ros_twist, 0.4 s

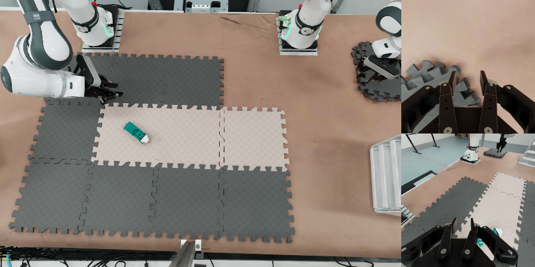R 416 -296 215, -34 55 -76, 86 52 -1, 42. L 276 754 95, 6 -5 -100, -62 -79 0, 42. Camera 872 45 1041, -32 -2 -95, -2 100 -1

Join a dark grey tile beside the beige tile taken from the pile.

right_twist: {linear: {x: 0.000, y: 0.000, z: 0.000}, angular: {x: 0.00, y: 0.00, z: 0.00}}
right_gripper: {position: 0.042}
left_twist: {linear: {x: -0.049, y: 0.091, z: 0.001}, angular: {x: -0.01, y: -0.01, z: 0.15}}
left_gripper: {position: 0.042}
